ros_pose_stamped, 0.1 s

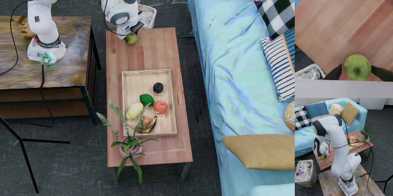R 444 140 32, -1 0 -100, -70 -72 0, 80. Camera 529 -1137 1685, 1 46 -89, 100 -1 0
pose: {position: {x: 0.4436, y: 0.1396, z: 0.0321}, orientation: {x: 0.926, y: -0.377, z: -0.003, w: 0.000}}
gripper: {position: 0.0798}

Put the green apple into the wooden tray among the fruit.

pose: {position: {x: 0.4422, y: 0.1391, z: 0.0351}, orientation: {x: 0.926, y: -0.377, z: -0.002, w: 0.000}}
gripper: {position: 0.0398}
